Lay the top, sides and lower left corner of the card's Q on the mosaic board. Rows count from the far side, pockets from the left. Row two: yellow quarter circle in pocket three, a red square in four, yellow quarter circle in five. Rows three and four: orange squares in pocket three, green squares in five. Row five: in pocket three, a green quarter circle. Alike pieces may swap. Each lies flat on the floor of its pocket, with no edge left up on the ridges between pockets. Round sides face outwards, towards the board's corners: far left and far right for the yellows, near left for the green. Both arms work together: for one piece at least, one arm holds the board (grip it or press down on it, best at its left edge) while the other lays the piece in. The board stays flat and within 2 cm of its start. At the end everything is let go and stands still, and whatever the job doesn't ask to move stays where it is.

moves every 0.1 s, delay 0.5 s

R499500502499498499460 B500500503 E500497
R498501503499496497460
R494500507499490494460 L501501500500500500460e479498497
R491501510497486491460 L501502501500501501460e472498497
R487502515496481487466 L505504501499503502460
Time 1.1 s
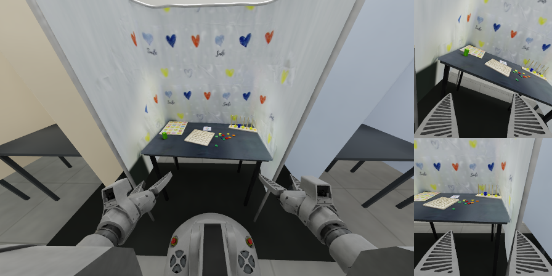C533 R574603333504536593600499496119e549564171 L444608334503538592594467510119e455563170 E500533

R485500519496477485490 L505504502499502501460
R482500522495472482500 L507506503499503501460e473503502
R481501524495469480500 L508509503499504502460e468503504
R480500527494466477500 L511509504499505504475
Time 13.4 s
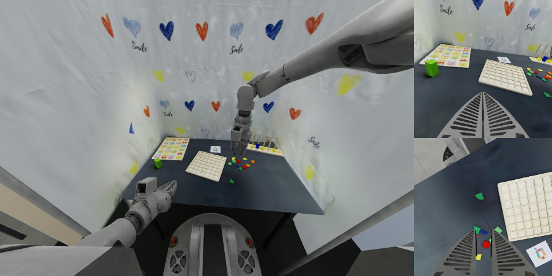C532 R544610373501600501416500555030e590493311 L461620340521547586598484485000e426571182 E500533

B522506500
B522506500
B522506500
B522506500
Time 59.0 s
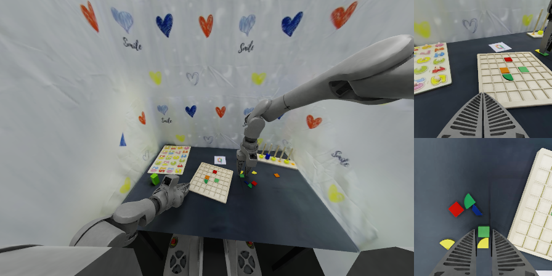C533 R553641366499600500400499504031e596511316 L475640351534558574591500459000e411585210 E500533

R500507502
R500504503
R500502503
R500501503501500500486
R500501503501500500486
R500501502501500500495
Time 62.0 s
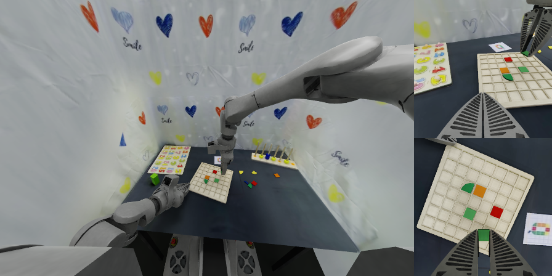C533 R519636367500600502509498600022e579515322 L475640351534558574591500459000e411585210 E500533

R496498504
R497497503
R498498501
R497498501
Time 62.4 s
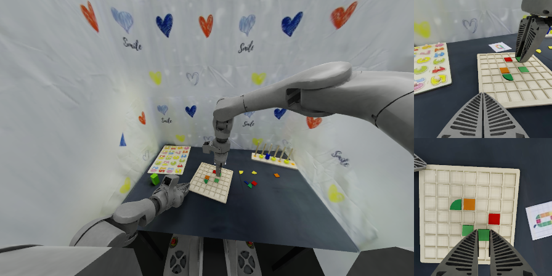C533 R516641365501600500534500594022e573523324 L475640351534558574591500459000e411585210 E500533

R497498500
R498499500
hold
hold
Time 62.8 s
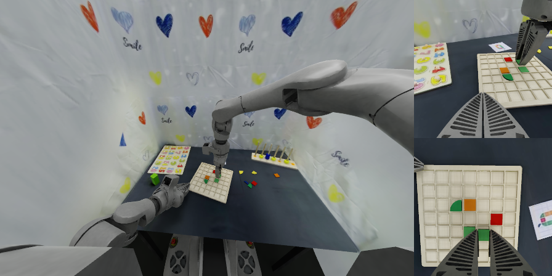C533 R515641366501600501534499594022e571522324 L475640351534558574591500459000e411585210 E500533

hold
R499502500
R499503500
R500504500
R501504499
R501504499e497495500
R501504499e497494500
R500500500
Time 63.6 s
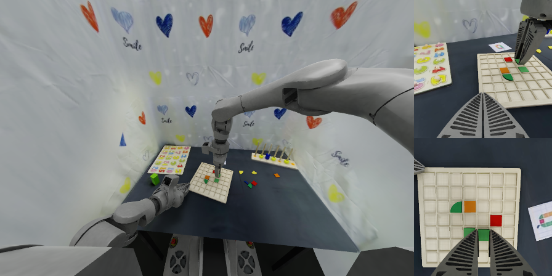C533 R514640366501600501534499594022e571521324 L475640351534558574591500459000e411585210 E500533

R500500500
hold
hold
hold
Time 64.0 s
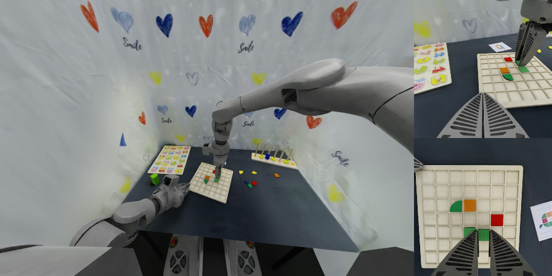C533 R515642366501600500535499594022e571521324 L475640351534558574591500459000e411585210 E500533

R501500501500500500514
R501500501500500500505
hold
hold
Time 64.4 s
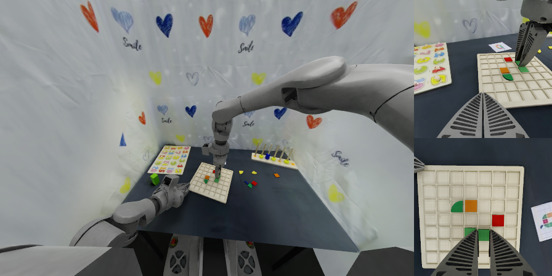C533 R515642365501600501534499594022e571520324 L475640351534558574591500459000e411585210 E500533

hold
hold
hold
R499500501
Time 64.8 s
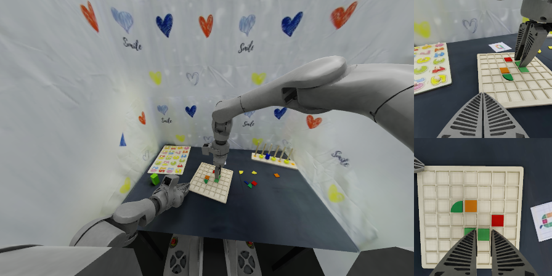C533 R515642365501600501534499594027e571520324 L475640351534558574591500459000e411585210 E500533

R498500501500501500500
R496500499
R495500497
R495501497e492494501
R495501497e491493501
R495493500
R496488499
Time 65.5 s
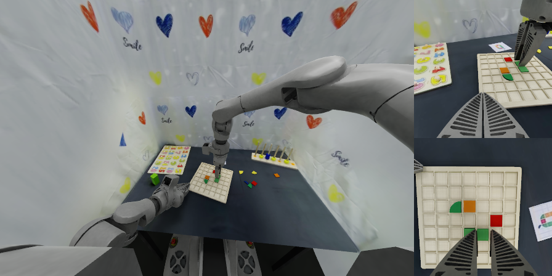C533 R514641366501600501535499594026e570520324 L475640351534558574591500459000e411585210 E500533

R505488500499496500505
R513489502499491500505
R529493509500482500500
R540495512500475500500
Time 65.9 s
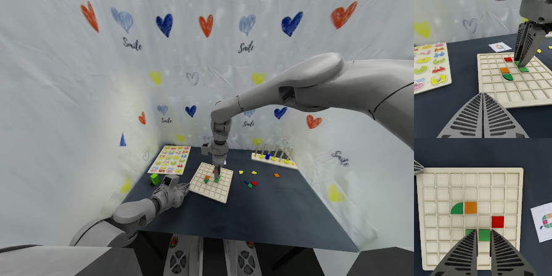C533 R513641366501600501535499594026e569517324 L475640351534558574591500458000e411585210 E500533

R548497513500471501500
R550498514500468502500
R547504513499469502500
R542508512499472502500
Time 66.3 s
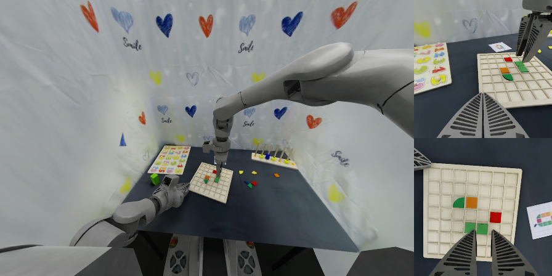C533 R520638367502600500521499598030e574512323 L475640351534558574591500459000e411585210 E500533

R530509508500480501500
R518507505500487501500
R507504503500494501500
R502503500
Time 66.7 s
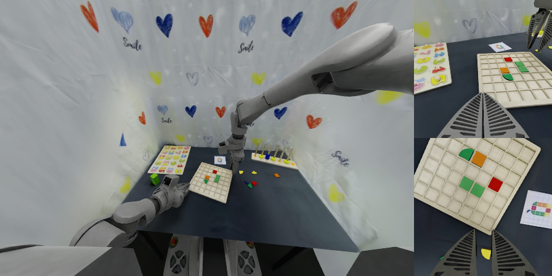C533 R542638372502600501476500597030e587507319 L475640351534558574591500459000e411585210 E500533

R499503498
R499503498
R499502499
R500502500
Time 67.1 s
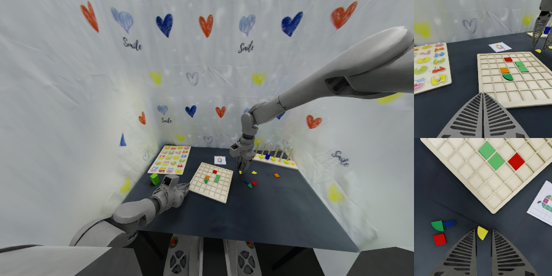C533 R551641375501600502456499590030e593508317 L475640351534558574591500459000e411585210 E500533

R500501500
hold
hold
R499506500
R498511500
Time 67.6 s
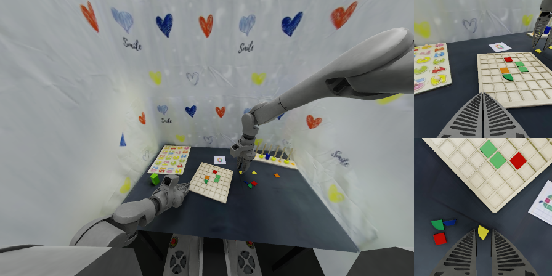C533 R551641374501600501456499590030e594508317 L475640351534558574591500459000e411585210 E500533

R499509499
R499505500
R500502501
hold
R500501501500499500487
R500501501500499500487
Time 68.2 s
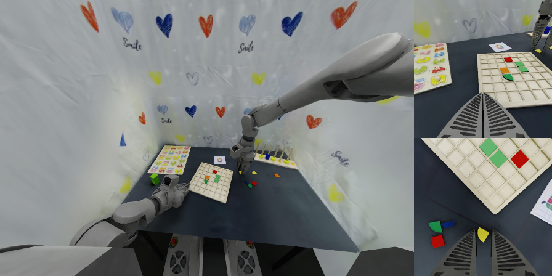C533 R551644374500600501456499590030e593509317 L475640351534558574591500459000e411585210 E500533

R499501501500500500494
hold
hold
hold
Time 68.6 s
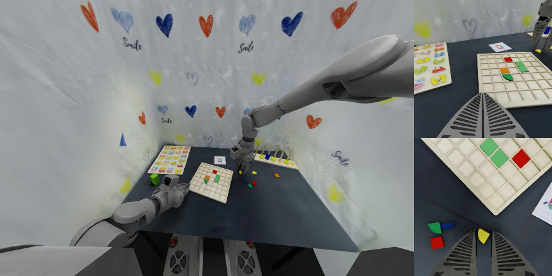C533 R551644374500600501456499590023e593510317 L475640351534558574591500459000e411585210 E500533

R500492500500500500507
R500483500
R497479501500496500500
R493480501500493500500
R485487500500485500500
R478492499500478500500
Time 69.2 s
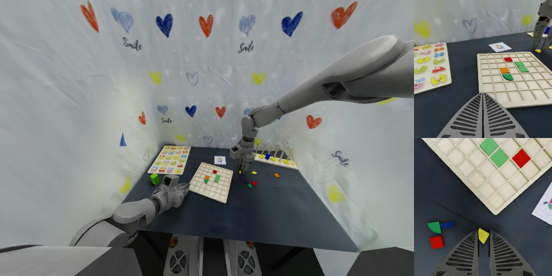C533 R551644374500600501455499589021e593509317 L475640351534558574591500459000e411585210 E500533

R470495497500471500500
R466497496500466500500
R462499493499463500500
R460500493499462500500
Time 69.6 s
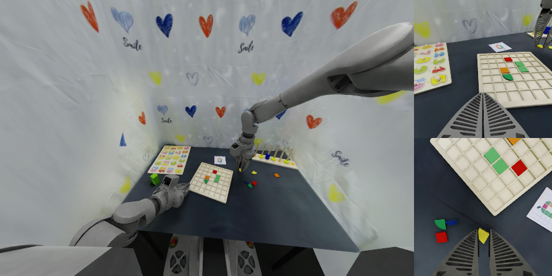C533 R549638374500600501446500584021e592506317 L475640351534558574591500459000e411585210 E500533

R460502493499463500500
R462503493499464500500
R468507493499469500500
R473511493499474500500
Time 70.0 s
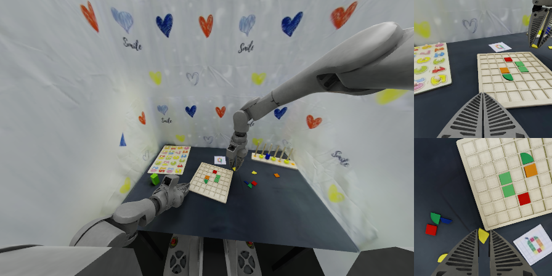C533 R537636372500600502414500550021e585507319 L475640351534558574591500459000e411585210 E500533

R481510494499482500500
R486508495499489500500
R493504498499495500500
R496501498
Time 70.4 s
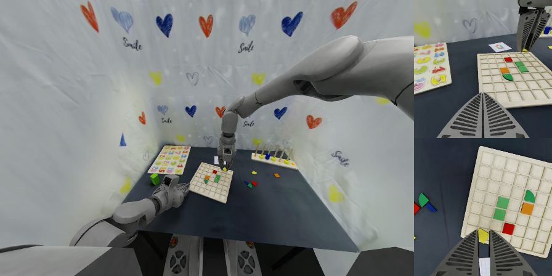C533 R523637371500600502400500502021e576511322 L475640351534558574591500458000e411585210 E500533

hold
hold
hold
hold
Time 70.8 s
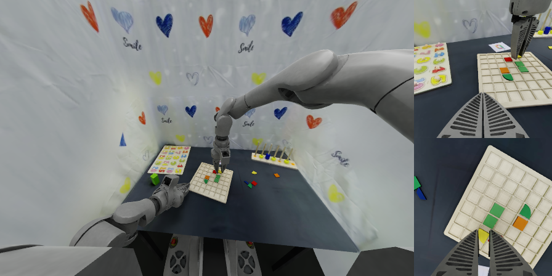C533 R519640369500600501401500484021e570515324 L475640351534558574591500459000e411585210 E500533

hold
hold
hold
hold
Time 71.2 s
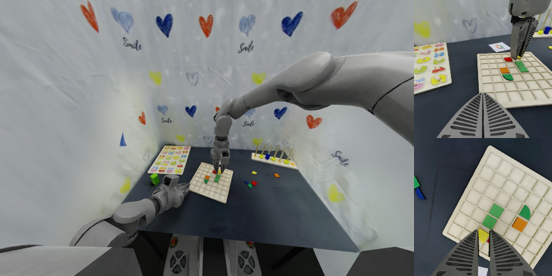C533 R518640369500600500401500484021e569516324 L475640351534558574591500459000e411585210 E500533

R501502500
R501504500
R501504500
R501503501
R501502502
R501502502
R501501502501500500514
R501501502500500500505
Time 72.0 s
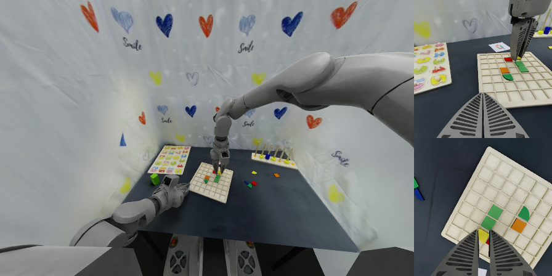C533 R518641369500600500401500484021e569516324 L475640351534558574591500459000e411585210 E500533

R501500502
hold
R500501498
hold
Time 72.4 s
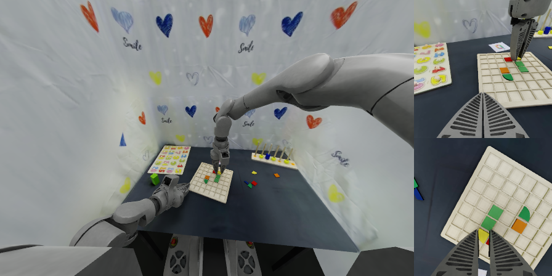C533 R518642369499600500401500483026e569516324 L475640351534558574591500459000e411585210 E500533

hold
R498501499
R496501498
R495501497
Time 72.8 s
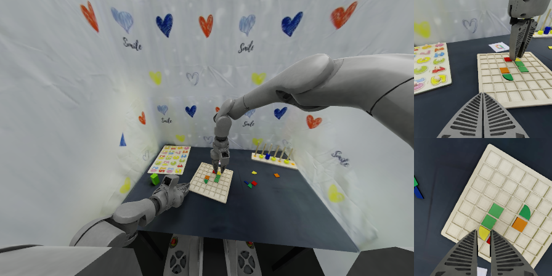C533 R518641369500600500401500484026e569517324 L475640351534558574591500459000e411585210 E500533

R495500498
R496494500
R497488500
R504486502501496501506
R510486503501493501506
R523490505501486500500
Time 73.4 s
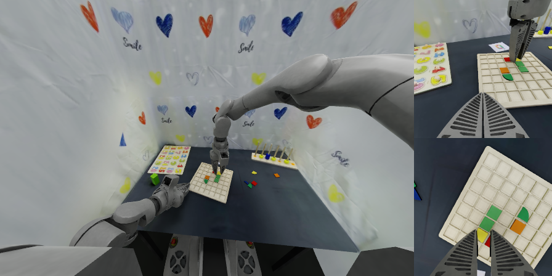C533 R517642368500600500401500483026e569516324 L475640351534558574591500459000e411585210 E500533

R533493506500480500500
R544495504499475501500
R551496505500471501500
R559497504500467501500
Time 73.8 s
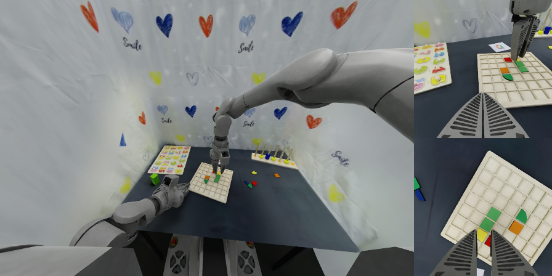C533 R519638368499600500402499479030e570514323 L475640351534558574591500459000e411585210 E500533

R564496504499464501500
R568497505499461500500e543485484
R571498505500459500500e544482480
R563502503499462501500e540485480
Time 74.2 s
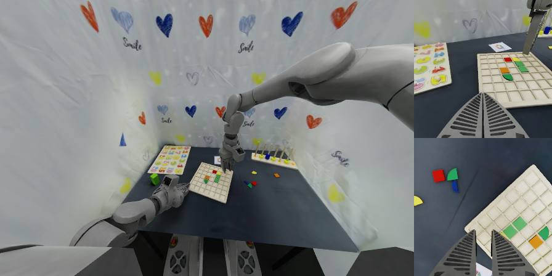C533 R536638370500600500416500446031e578512322 L475640351534558574591500459000e411585210 E500533

R553506501499466501500e533490482
R531507501499478502500
R512505503500489502500
R505501505501495501500
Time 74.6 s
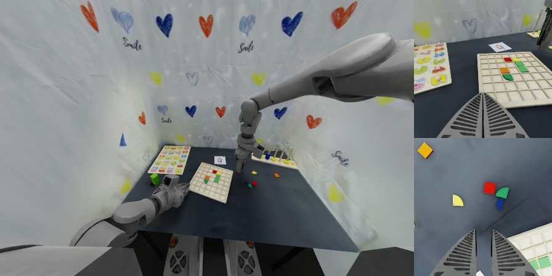C533 R559638373501600500445501417031e590510318 L475640351534558574591500459000e411585210 E500533

R501500503
R500499503
R500499503
R500499502
